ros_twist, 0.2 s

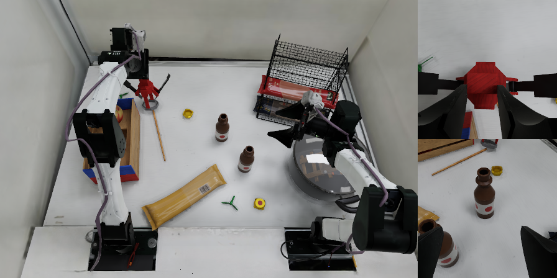R 323 -168 206, 40 91 -9, 92 -40 0, 80. L 562 285 157, 66 -9 -74, -9 -99 4, 32. Camera -155 46 951, 49 -1 -87, 0 -100 1

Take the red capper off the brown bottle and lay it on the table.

right_twist: {linear: {x: 0.000, y: 0.000, z: 0.000}, angular: {x: 0.00, y: 0.00, z: 0.00}}
right_gripper: {position: 0.080}
left_twist: {linear: {x: 0.006, y: 0.122, z: -0.066}, angular: {x: 0.03, y: 0.19, z: 0.18}}
left_gripper: {position: 0.030}
